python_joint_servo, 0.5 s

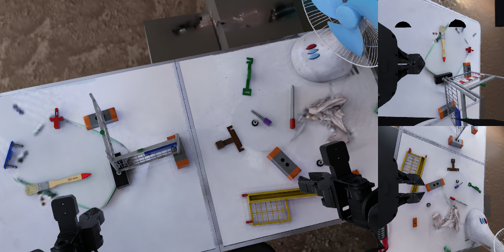R joints 34 -17 -34 -146 -50 89 -8, 252 -351 70, 40 6 -91, 1 -100 -6, 23. L joints -34 74 -73 -128 97 19 49, 356 214 52, 45 -9 -89, -15 -99 2, 0. Camera 150 21 1112, 32 -11 -94, -33 -94 0
right.servo_j([0.589, -0.304, -0.591, -2.556, -0.873, 1.557, -0.145])
right.gripper.move(0.023)
left.servo_j([-0.591, 1.296, -1.270, -2.240, 1.700, 0.332, 0.863])
left.gripper.move(0.000)

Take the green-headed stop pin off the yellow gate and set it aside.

right.servo_j([0.580, -0.234, -0.658, -2.501, -0.985, 1.561, -0.333])
right.gripper.move(0.024)
